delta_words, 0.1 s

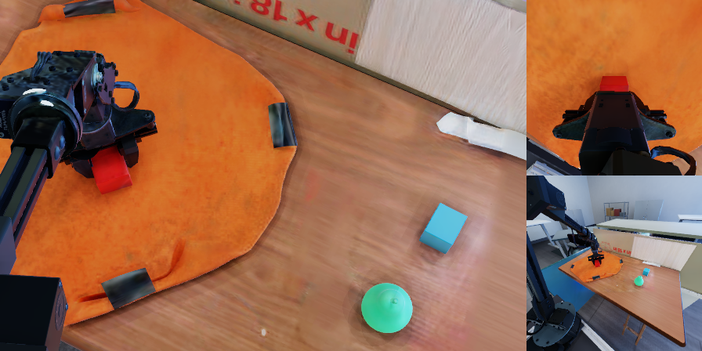R -139 728 291, -1 100 1, 95 1 32, 29. Camera 743, 0 94 35, 100 0 0

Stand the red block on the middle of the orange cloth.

R down 2 tipaway 0 close 11
